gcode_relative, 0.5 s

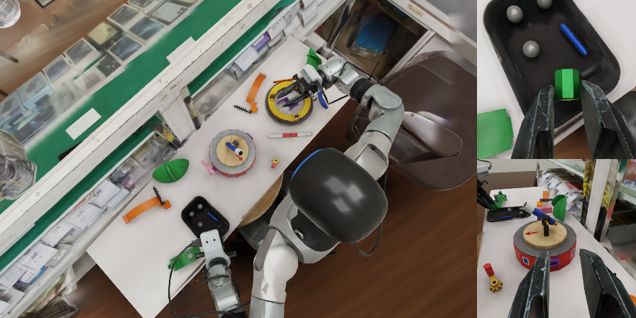R 262 -179 159, 22 96 -16, 98 -22 0, 21. L 119 223 38, 58 -30 -75, -46 -89 0, 18. Camera 82 155 919, 18 -16 -97, -67 -74 0

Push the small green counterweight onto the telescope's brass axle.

T1 G91 G1 X0.0 Y0.0 Z0.0 A0.0 B0.0 C0.0 S21.4
T2 G91 G1 X0.2 Y0.8 Z-1.1 A-0.2 B0.2 C0.0 S0.0
